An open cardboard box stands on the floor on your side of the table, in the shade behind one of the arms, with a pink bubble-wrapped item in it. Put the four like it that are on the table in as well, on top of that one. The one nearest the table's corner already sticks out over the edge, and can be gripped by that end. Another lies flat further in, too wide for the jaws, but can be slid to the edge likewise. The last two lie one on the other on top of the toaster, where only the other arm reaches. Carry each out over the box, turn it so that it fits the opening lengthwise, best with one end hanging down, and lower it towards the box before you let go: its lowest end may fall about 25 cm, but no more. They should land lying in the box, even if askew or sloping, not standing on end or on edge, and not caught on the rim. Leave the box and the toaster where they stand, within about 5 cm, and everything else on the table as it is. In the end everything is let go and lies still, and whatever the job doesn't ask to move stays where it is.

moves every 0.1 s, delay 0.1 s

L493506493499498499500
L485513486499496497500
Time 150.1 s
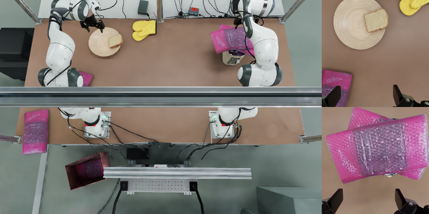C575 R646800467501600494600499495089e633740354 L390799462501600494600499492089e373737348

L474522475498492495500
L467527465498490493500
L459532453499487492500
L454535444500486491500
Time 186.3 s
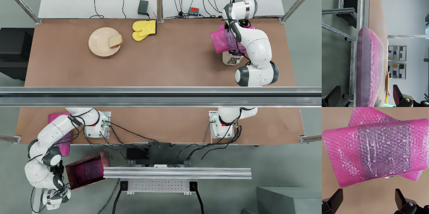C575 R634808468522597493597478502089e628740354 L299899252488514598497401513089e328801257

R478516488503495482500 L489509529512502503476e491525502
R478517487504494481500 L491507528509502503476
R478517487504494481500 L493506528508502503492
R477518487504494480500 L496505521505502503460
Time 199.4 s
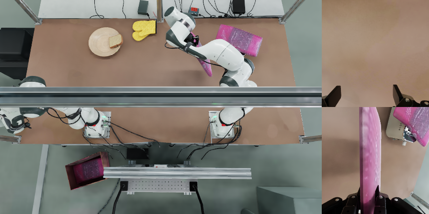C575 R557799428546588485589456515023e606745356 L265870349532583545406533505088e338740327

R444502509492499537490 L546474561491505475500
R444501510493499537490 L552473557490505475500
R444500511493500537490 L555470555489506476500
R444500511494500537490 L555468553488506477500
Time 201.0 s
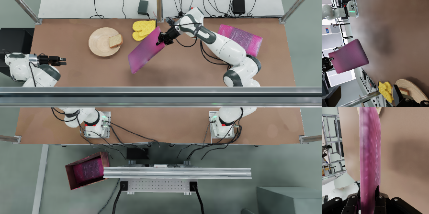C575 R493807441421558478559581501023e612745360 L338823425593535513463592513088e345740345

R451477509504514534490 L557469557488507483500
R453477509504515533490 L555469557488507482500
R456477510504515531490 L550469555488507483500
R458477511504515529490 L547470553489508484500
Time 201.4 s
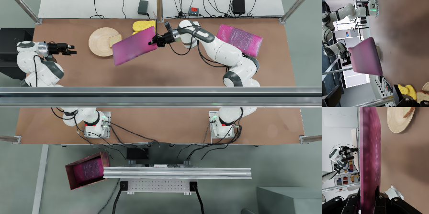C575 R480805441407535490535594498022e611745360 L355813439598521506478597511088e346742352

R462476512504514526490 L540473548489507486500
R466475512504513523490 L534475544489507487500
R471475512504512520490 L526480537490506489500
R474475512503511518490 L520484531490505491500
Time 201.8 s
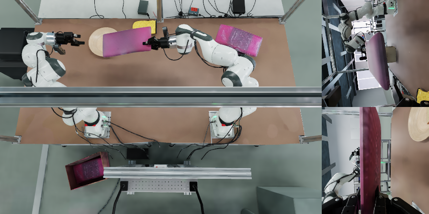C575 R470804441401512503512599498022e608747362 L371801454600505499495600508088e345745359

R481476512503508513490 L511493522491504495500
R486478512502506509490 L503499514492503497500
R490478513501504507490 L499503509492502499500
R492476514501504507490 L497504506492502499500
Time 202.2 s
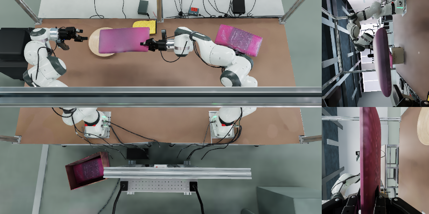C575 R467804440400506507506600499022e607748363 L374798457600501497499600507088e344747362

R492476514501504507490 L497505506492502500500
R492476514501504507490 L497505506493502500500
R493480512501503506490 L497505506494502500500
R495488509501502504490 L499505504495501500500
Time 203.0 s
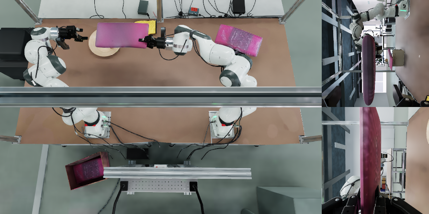C575 R464798444401500511500600500022e606749364 L374800459600499495501600500088e343749365

R502499499 L500499498
R502498499 L500500498
R502498499 L501500498
R502499499 L501500498
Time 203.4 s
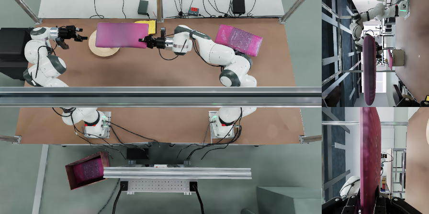C575 R464798444401500511500600500022e606749365 L373799460600499495501600500088e343749365

R502499498 L501500498
R502499498 L501500498
R501499498 L501500498
R501499498 L512499498
R502499498 L523498498
R502499498 L537497498500501501500
R502500498 L546497500
R502500498 L551498501
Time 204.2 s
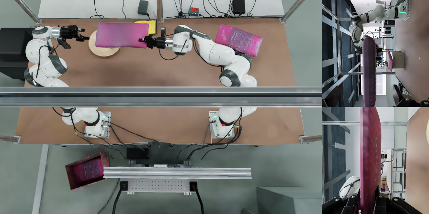C575 R464798444401500511500600500022e606749365 L379799459600500493500600500088e345748365

R502500498 L551498502
R502501498 L548499500500497499478
R502501498 L545499500500497499478
R501502499 L539500499500497499479
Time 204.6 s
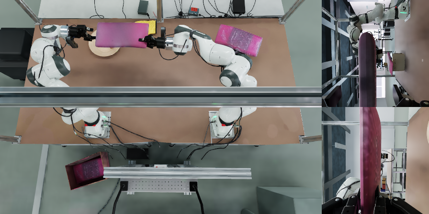C575 R465798444401500511500600500022e606749365 L395798458600501491499600500072e351745363

R501502499 L534500500501496500495
L523500501501496500460
L514500502501496499460
L507500502501496499460
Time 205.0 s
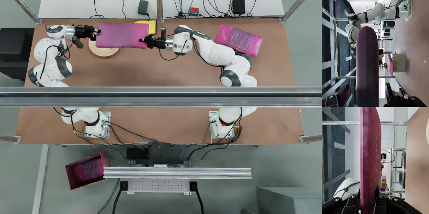C575 R465798443401500511500600500022e607749364 L403798458600502491498600500050e354744361

L503501503501496499460
L503500502501497499466
L503500502501497499468
L503500502501497499468
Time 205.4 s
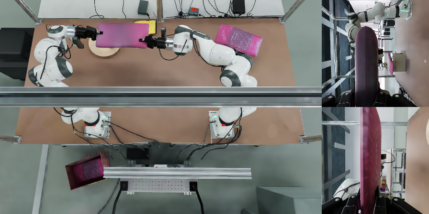C575 R465798444401500511500600500022e607749364 L403798458600501492498600500032e355743361

L502500502501497499468
L502499502
L502499501
R498499499
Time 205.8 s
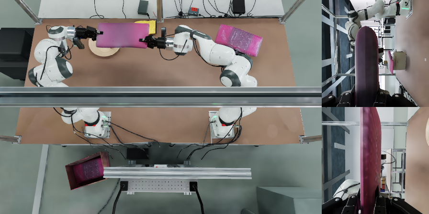C575 R465798444401500511500600500022e607749364 L403798458600501494499600500032e355743360

R498499499
R498499499
R498499499
R498500499
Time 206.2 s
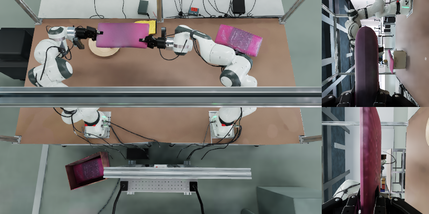C575 R465798444401500511500600500022e607749364 L404798458600501495499600500032e355743359

R498500499
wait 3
R499500499499499500540
R499500499499499500540
R499500499499499500540
R500502500499500499540
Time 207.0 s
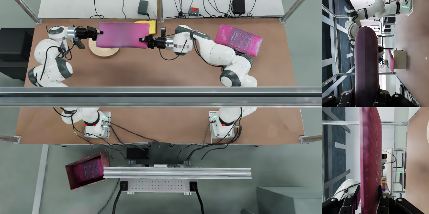C575 R465797443401499510499600501039e607749364 L404798458600501494499600501032e355743359

R510505502499501498540 L484500501
R519507503499501498532 L469499501
R528508503500501497519 L452498500499500501490
R536508501500500496507 L439496497
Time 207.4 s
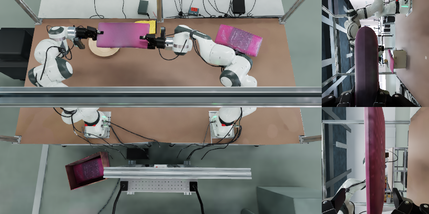C575 R465796443401499510499600500088e607748363 L402798459600501496499600502032e354743359

R545508499500499495500 L426494490500502504490
R550509497499499493500 L418492485500502505490
R555510497499498491500 L412490477500501508490
R559512497499497488500 L410488471501501510490
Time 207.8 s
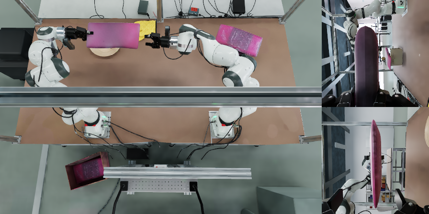C575 R473796445401501510501600500089e610745360 L384796456600505498495600503032e350743358

R562513497499497486500 L410486464501500512490
R564514499499497484500 L411483458502499514490
R564515500499496482500 L413481452503498516490
R564516500499496480500 L415479448503497517490
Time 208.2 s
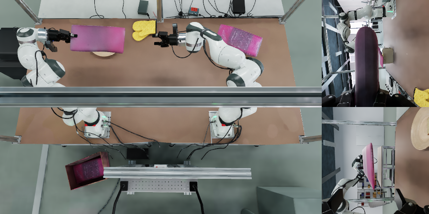C575 R490798446401515506515599499089e615741353 L355792446598517501483598507032e346742353

R563518502499496478500 L416478446503496519490
R561519502499496477500 L417477445503496519490
R559519503499496476500 L417477445502495520490
R557520504499496476500 L417477446502495520490
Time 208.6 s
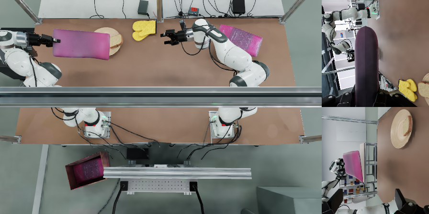C575 R504801448406534503534594499089e619739348 L334786434594532508467594511032e345741347

R555520505499497475500 L419477445501494520490
R552519506499497475500 L421476443500494520490
R550518508499498475500 L426476436499494519490
R548517509499498476500 L431475430499494518490
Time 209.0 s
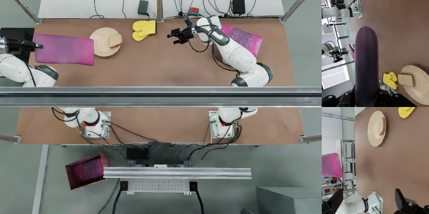C575 R518805449417556499556583500089e621738345 L311779419585549517449585512032e343740342

R547517510499498476500 L436475424498494518490
R547517511499498476500 L439474420497494518490
R547518511499498475500 L442475417496493518490
R546518512499498475500 L444474415495493519490
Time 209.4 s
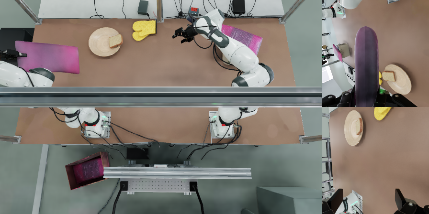C575 R532810452435576498576565502089e622738345 L291771397572564524432573510032e341740336

R544519513499499475500 L447476413494493519490
R542520515498499475500 L450478411494493519490
R541522517498499475500 L455481409493493518490
R539523519498498476500 L459484406492492518490
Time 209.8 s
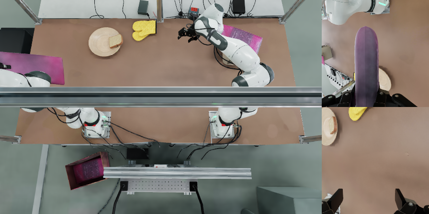C575 R543813453454589498589546502089e622738346 L277765376559576528420560505032e340740332

R538524520498498476500 L465488403492493516490
R536524520498499476500 L470491401492493515490
R534524520498499475500 L475494399493494514490
R533524519498499475500 L478497398493494513490
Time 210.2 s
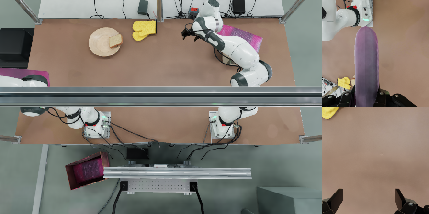C575 R556818457480598497598520503089e621740352 L266761346542586529410544498032e340740326

R533524520499499475500 L481501398493494513490
R533524521499500475500 L483504398494495512490
R534524521499500475500 L485508398494495510490
R534524521499500474500 L488511399494496509490
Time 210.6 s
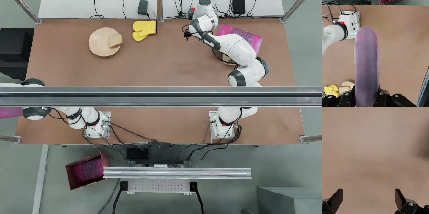C575 R564822460501600497600499503089e619742357 L261762322530591529406533495032e340739321

R534524521499500474500 L492520400493496507490
R533524522499500474500 L495528402493496506490
R532524522499500474500 L500539406493496504490
R532524523499500474500 L506546409494497502490
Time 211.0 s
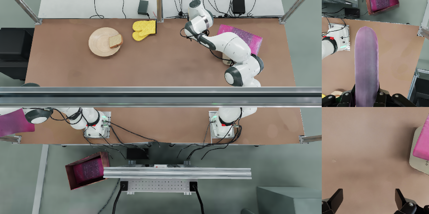C575 R573827464526597497597474502089e615746364 L258767294520594528403523491032e341740316

R531524523500501474500 L510553412494497501490
R531524523500501474500 L513557415494497501490
R530524523500501475500 L512562418494498501490
R530524523500501475500 L511565421494499501490
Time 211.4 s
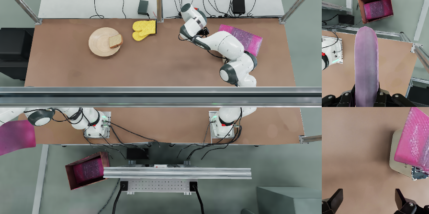C575 R583834470551586498586449501089e609753372 L259784268514595526402518489032e342740313

R529523523500501475500 L509568424493499501490
R528522522500501476500 L507570425492500502490
R527521521500500476500 L506571427492500502490
R526520520500500477500 L507572428492501503490
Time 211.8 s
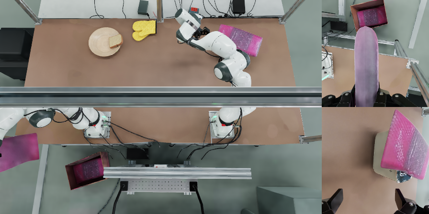C575 R590838474567574498574433500089e604759377 L260803251510597524402513488032e341741310

R524519519500501479500 L509572430492501504490
R521517517500501481500 L509572431492501505490
R519515516499501483500 L511571435493501506490e478513490
R518513514499500484500 L513571437493501507490e477515489
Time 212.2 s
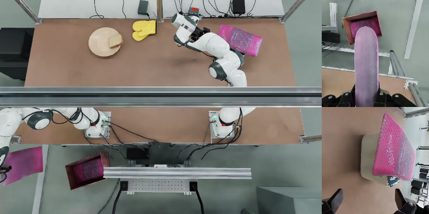C575 R596843478579561498561421499089e599767382 L261826232505598518401506489032e337743307

R516512513499500486500 L516573444493500507490
R515511512500500487500 L519575450493500507490
R511508509500500490500 L522579461493500506490
R508506507499500492500 L525581468493500506490
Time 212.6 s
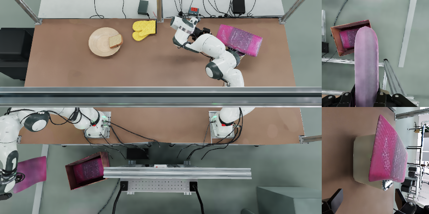C575 R599845480585552498552414498089e596772385 L264850218496599513401497490032e331747303

R506504505499500494500 L528583475493500507490
R506502504499500495500 L529584479494499507490
R506502504499499496500 L532584481494499508490
R506503504499499496500 L535583481494498508490
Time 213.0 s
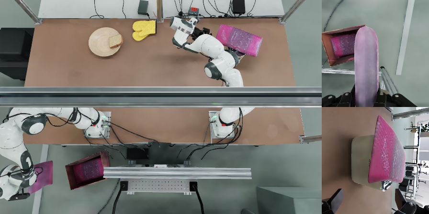C575 R600846481587550498550413497089e595774386 L272876212487599508401488489032e327751299

R505504503498499497500 L537582481493497508490
R503504502498500498500 L539582482493496508490
R502503502 L540580485493495508490
L541579488493494509490
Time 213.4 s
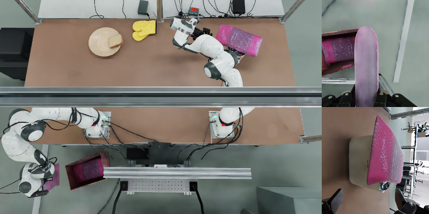C575 R601847481588547497547412498089e595775387 L282903210477597503404477486032e323759290

R500498501 L539574493494492509490
R499497500 L538570496494492509490
R499498499 L533560499495492509490
L527552499495492508490
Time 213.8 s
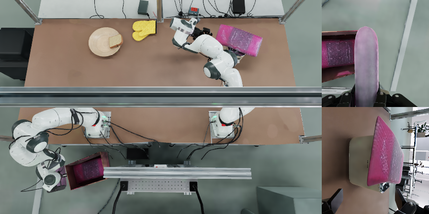C575 R601847482588547497547412499089e595777387 L294927212467594496408467478032e323769277

L519541496495493507490e503529475
L515534495495494506490e499526482
L507521492496497504490
L502511490497499503490
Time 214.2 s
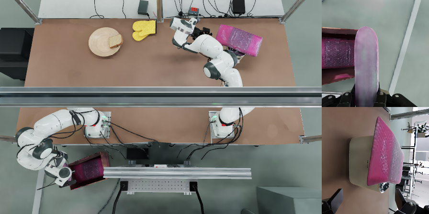C575 R601847482588547497547412499089e595777387 L301940216461592490413460472032e325777269

L500502487497500502490
L500498485497500502490
L500497486
L501497487
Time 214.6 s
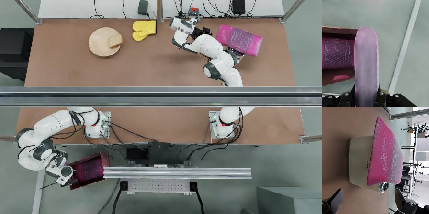C575 R601847482588547497547412499089e595777387 L301942216461591489413459471032e324779268

L502498489
L502499493
L501501498
hold
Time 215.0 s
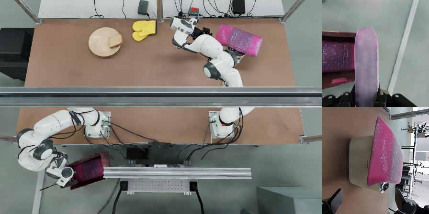C575 R601847482588547497547412499089e595777387 L302941212459590487414457472032e325779268

L500502502
L500502501
hold
hold
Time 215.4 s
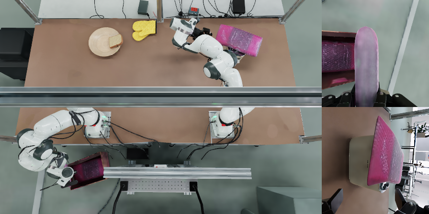C575 R601847482588547497547412499089e595776387 L302942213459590487414457473032e324779268

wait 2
R505503500500500496500 L499510500
R510507501500500492500 L498520501
R515511503500500486500 L497535500
R518515505501499481500 L497547500
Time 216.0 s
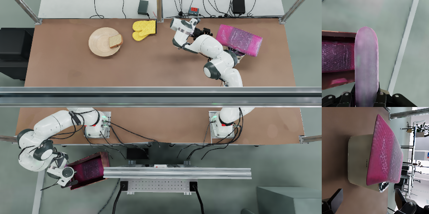C575 R604847481590544496544410500089e594778387 L301945213459590487414457472032e323783267

R520519508501499477500 L496558499
R521522508501499475500 L495564498
R523520509502500476500 L494566497500501500490
R524517509502500478500 L494565497
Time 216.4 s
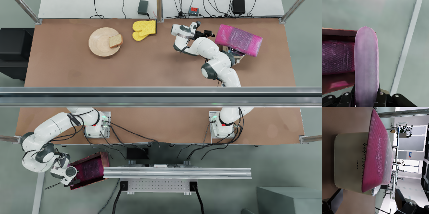C575 R611852481596527496527404502089e592783389 L301958213459590487414457472032e321794264

R526511509502501482500 L495559497e489559498
R528507509503501485500 L495553496e490554500
R529504508503501488469 L496543496
R530503507503501489469 L497536496
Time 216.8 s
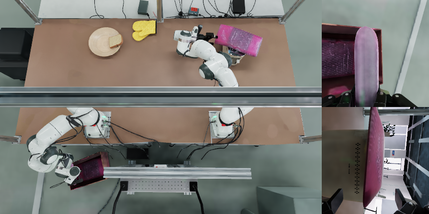C575 R620856481599511495511401503088e591790392 L299975213458590488414456473032e318810262

R530503505502501490470 L499523496499500500540
R529504504502501491486 L500513497499499500540
R519505504502500493500 L501505498500499500540
R510505505502499495500 L502501500500500499540
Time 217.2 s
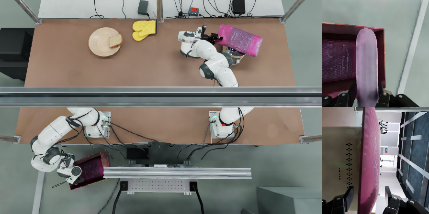C575 R631855481600502492503400502058e592791393 L298982212457589487415455473053e318818262

R501504506502498497500 L502501502500500499535
R498504507502498497500 L503502504501500499522
R497504507502497498500 L503502504501500499509
R497504507502497498500 L503502504
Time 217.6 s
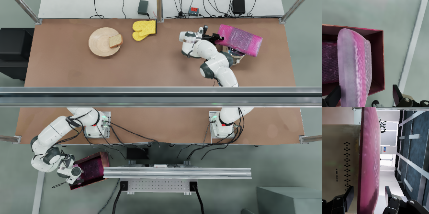C575 R632855481600501492501400502058e593791393 L298982211457589486415455473088e318818262

R497505506502498498500 L503502504
R497505504 L502501504
R498504503 L501501504
R498502503 L501500503
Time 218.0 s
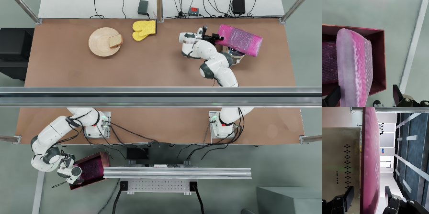C575 R631856482600499493499400501058e593792394 L299983211458590487414456474088e318818263

R498500503
R499499502
hold
hold
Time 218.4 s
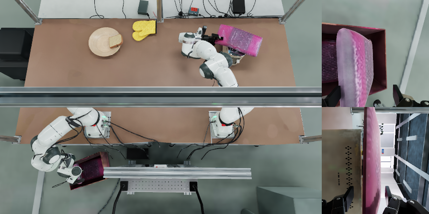C575 R631857483600500494500400500058e592793394 L299983212458590487414456473088e317819263

hold
hold
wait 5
R501499499499500500460 L499487500
R501499499499500500460 L499474500
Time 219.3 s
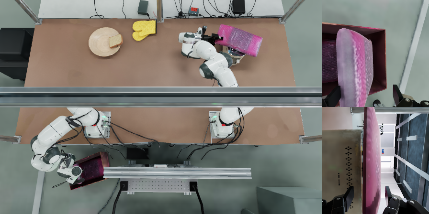C575 R631857483600500494500400500057e592793394 L299983212458590487414456473088e317817263

R501499499500500500460 L499456500
R500499499500500500460 L498441501
R500501500500500501474 L498424503
R500500499500500500477 L498414506
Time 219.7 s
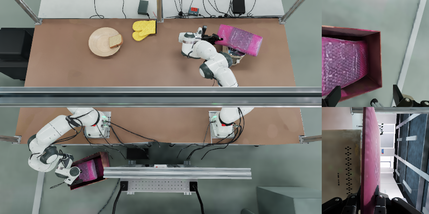C575 R631856483600499494499400500023e592793394 L297972211457589486415455473088e317807264

R500500499500500500477 L498405511502501499500e505411524
R500500499500500500477 L497400516503502498500e509408531
L494400526506503497500
L492402534508505496500
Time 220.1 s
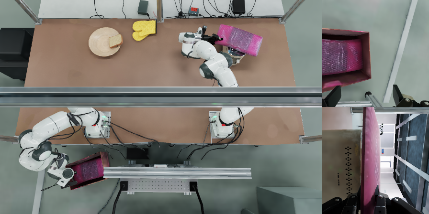C575 R631856483600499494499400500023e592793394 L294946212457590490414456473088e319785271

R499488498500500501490 L490408546510506495500
R497477498 L491412552511507494500
R492461497500500503490 L491420562512508493500
R486446496500499505490 L490426568513509492500
